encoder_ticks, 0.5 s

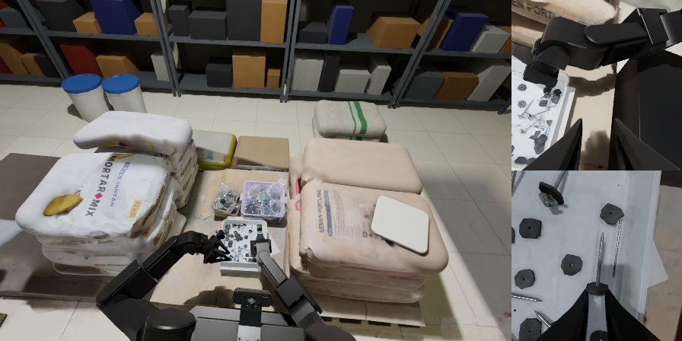R joints -29 0 44 -72 -17 -32 70, 496 -6 19, 41 6 -91, 17 -99 1, 16. L joints 31 -48 -39 105 82 -38 -60, 343 126 225, -1 -82 -58, -95 -18 26, 31. Camera -86 -7 1218, 68 4 -73, 9 -100 3
1722,2047,2544,1231,1858,1688,2842,16,2403,1504,1599,3238,2981,1619,1368,31

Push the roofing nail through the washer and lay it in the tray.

1717,2051,2563,1235,1840,1674,2836,0,2403,1504,1599,3238,2981,1619,1368,32
